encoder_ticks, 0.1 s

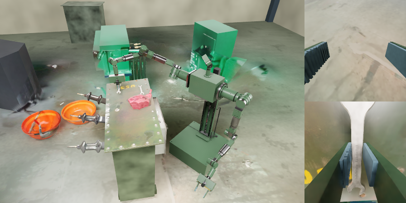R joints 35 41 -47 -47 121 94 -59, 574 -704 30, -4 4 -100, 74 -67 -5, 17. L joints -87 -91 96 -71 19 19 -18, 641 404 -550, 76 1 -65, -2 -100 -4, 86. Torso joints 565. Base. Head -43 36. Camera 1684 812 1218, -59 -55 -59, -69 73 0
2444,2512,1515,1511,3420,3120,1380,17,1062,1008,3142,1245,2263,2268,1841,86,565,0,0,2048,1558,2452

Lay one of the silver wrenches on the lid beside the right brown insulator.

2392,2517,1543,1608,3408,3141,1285,0,1062,1008,3142,1245,2263,2268,1841,86,565,0,0,2048,1559,2451
